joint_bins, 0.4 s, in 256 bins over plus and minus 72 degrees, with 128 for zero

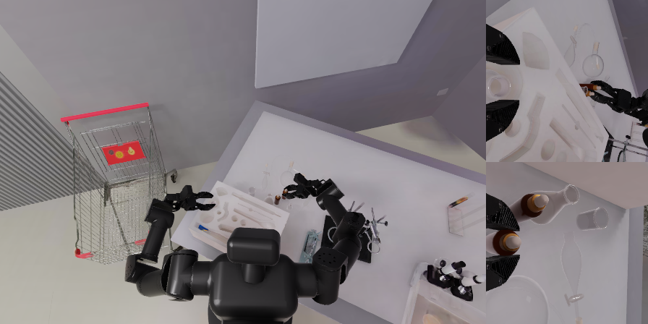R joints -51 -38 69 -50 -30 1 50, 551 -205 67, 23 64 -73, 94 -34 -1, 30. L joints -4 43 -6 -96 13 12 -67, 442 214 180, 26 -81 -52, -95 -30 0, 45. Camera -127 19 1478, 53 2 -85, 2 -100 -1

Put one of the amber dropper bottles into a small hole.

124 122 128 115 127 137 129 43 129 128 129 128 128 128 128 111
